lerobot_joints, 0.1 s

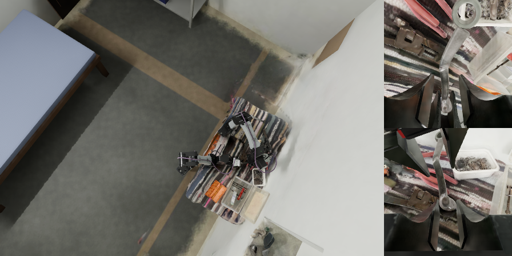R joints 50 79 25 42 10 2, 271 52 130, 75 63 -22, 64 -77 0, 25. L joints -18 93 79 -62 -5 -71, 313 110 142, 25 1 -97, 78 -59 20, 38. Camera 112 -297 1806, -17 16 -97, 68 73 0
{"right_j1.pos": 50.3, "right_j2.pos": 79.2, "right_j3.pos": 24.9, "right_j4.pos": 41.8, "right_j5.pos": 9.9, "right_j6.pos": 2.0, "right_grip.pos": 28, "left_j1.pos": -17.8, "left_j2.pos": 93.3, "left_j3.pos": 79.0, "left_j4.pos": -61.8, "left_j5.pos": -5.3, "left_j6.pos": -71.1, "left_grip.pos": 44}

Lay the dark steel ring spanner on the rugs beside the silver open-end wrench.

{"right_j1.pos": 50.3, "right_j2.pos": 79.2, "right_j3.pos": 24.9, "right_j4.pos": 41.8, "right_j5.pos": 9.9, "right_j6.pos": 2.0, "right_grip.pos": 0, "left_j1.pos": -17.7, "left_j2.pos": 93.3, "left_j3.pos": 78.5, "left_j4.pos": -61.6, "left_j5.pos": -5.2, "left_j6.pos": -71.0, "left_grip.pos": 44}
